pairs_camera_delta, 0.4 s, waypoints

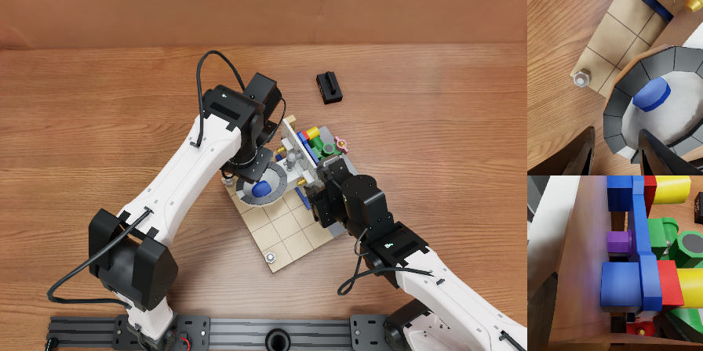R 118 19 801, -38 -42 82, 87 -46 17, 56. L -39 -7 768, 2 35 94, 89 42 -17, 33. Camera 888, 0 -36 -93

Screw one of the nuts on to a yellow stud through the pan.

R: grip=-6 | L: position x=-10 y=-9 z=-19 rotation rx=-6.2 ry=-1.4 rz=-18.5 grip=+1
